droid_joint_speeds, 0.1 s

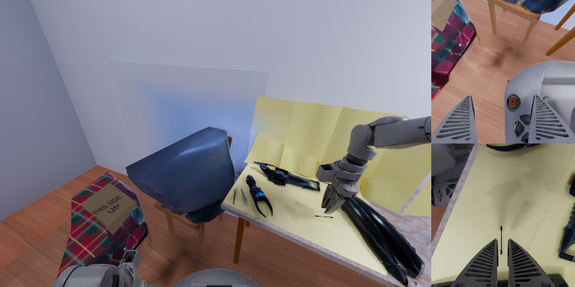R joints 40 -61 -144 -80 29 -10 56, 362 -438 50, 1 6 -100, 100 -10 0, 20. L joints 98 6 -6 -124 -1 77 -7, 169 283 -166, 32 0 -95, 0 -100 0, 119. Base. Camera -118 24 627, 87 -1 -50, 0 -100 1

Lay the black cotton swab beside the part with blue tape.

[-0.05, 0.00, 0.00, 0.03, 0.00, 0.02, -0.03, 0.82, 0.00, 0.00, 0.00, 0.00, 0.00, 0.00, 0.00, 0.01, 0.000, 0.000, 0.00]
